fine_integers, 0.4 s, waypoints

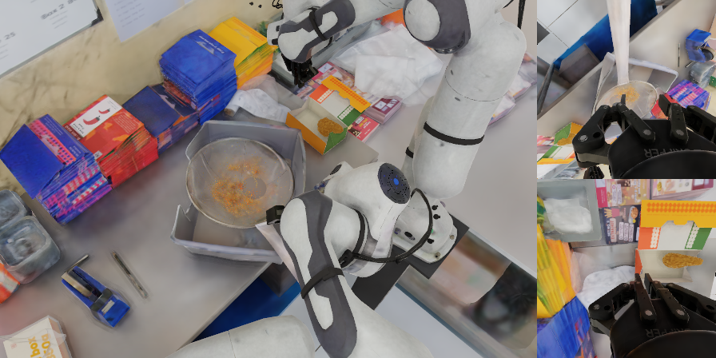R 469 -390 148, -2 -5 -100, -100 7 1, 13. L 158 24 246, 50 15 -85, 48 78 42, 62. Camera -115 354 1098, 37 -38 -85, -72 -69 0
46852,-38976,14805,21060,-22640,417,1287,15751,2390,24638,8218,25244,4250,6209

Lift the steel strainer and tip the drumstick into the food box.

done
